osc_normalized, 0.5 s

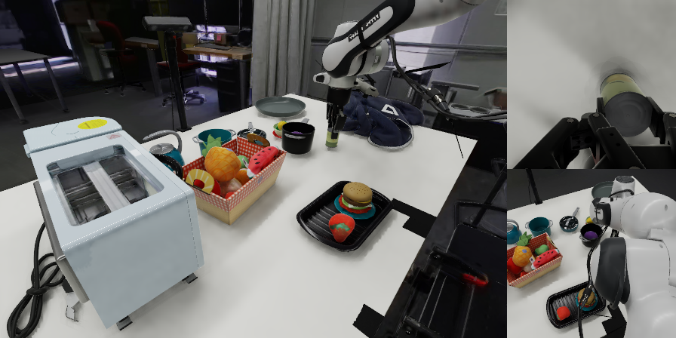R 621 -369 60, -1 0 -100, -71 71 0, 43. Camera 246 444 444, 58 -62 -53, -73 -68 0

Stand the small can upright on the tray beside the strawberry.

[-0.163, 0.044, 0.293, -0.003, 0.001, -0.401, 0.91]
